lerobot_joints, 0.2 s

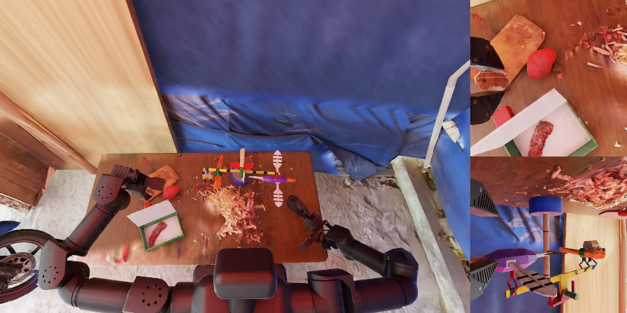R joints -14 -77 69 -99 38 -4 -50, 402 -245 117, 76 65 1, 0 -2 100, 61. L joints -75 84 -70 -114 -7 18 -88, 415 404 220, 13 5 -99, -97 23 -11, 30. Camera 64 8 1268, 45 1 -90, -1 -100 -1
{"right_j1.pos": -14.0, "right_j2.pos": -77.3, "right_j3.pos": 68.7, "right_j4.pos": -99.5, "right_j5.pos": 37.8, "right_j6.pos": -4.1, "right_j7.pos": -49.6, "right_grip.pos": 57, "left_j1.pos": -75.4, "left_j2.pos": 83.7, "left_j3.pos": -70.2, "left_j4.pos": -114.4, "left_j5.pos": -6.6, "left_j6.pos": 18.2, "left_j7.pos": -88.3, "left_grip.pos": 28}

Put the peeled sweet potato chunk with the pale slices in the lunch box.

{"right_j1.pos": -14.0, "right_j2.pos": -77.3, "right_j3.pos": 68.7, "right_j4.pos": -99.5, "right_j5.pos": 37.8, "right_j6.pos": -4.1, "right_j7.pos": -49.6, "right_grip.pos": 57, "left_j1.pos": -75.6, "left_j2.pos": 89.5, "left_j3.pos": -69.8, "left_j4.pos": -118.8, "left_j5.pos": -4.5, "left_j6.pos": 8.2, "left_j7.pos": -87.6, "left_grip.pos": 0}
